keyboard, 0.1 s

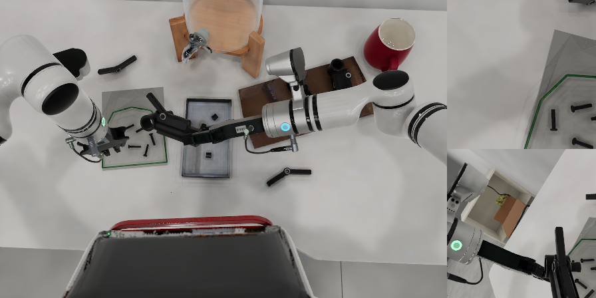R -52 664 227, -90 43 -3, 36 78 51, 30. L -218 729 224, -3 100 5, 94 1 35, 14. Camera 796, 0 96 29, 100 0 0

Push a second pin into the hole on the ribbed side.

R> d1 f1 x30 L> x1
